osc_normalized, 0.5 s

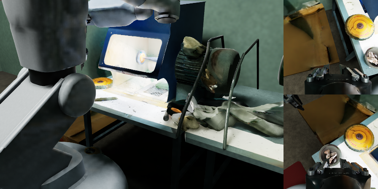R 287 207 144, 27 38 -88, 82 -58 0, 28. L 302 427 153, 36 -9 -93, -26 -97 0, 28. Camera -551 -756 516, 76 54 -38, 58 -82 0

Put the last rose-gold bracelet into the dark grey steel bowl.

[-0.003, -0.003, 0.013, 0.003, -0.003, 0.004, 0.45, 0.000, 0.000, 0.000, 0.000, 0.000, 0.000, 0.46]
